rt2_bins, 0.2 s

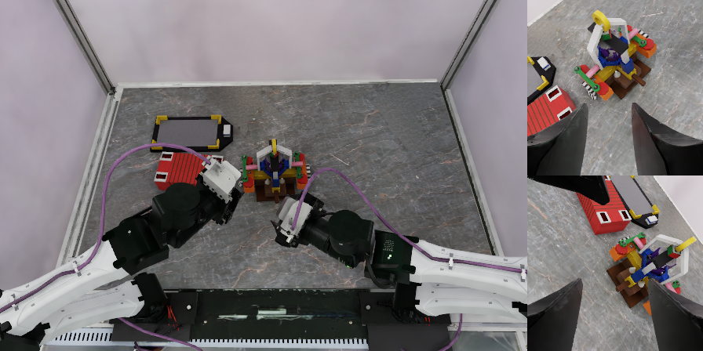R 161 -8 238, 59 78 -20, 77 -49 40, 60. L 207 96 257, 77 -56 -29, -62 -76 -19, 38. Camera -172 6 956, 50 3 -86, 1 -100 -3

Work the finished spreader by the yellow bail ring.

0 126 127 126 127 128 128 72 151 112 129 127 150 167 139
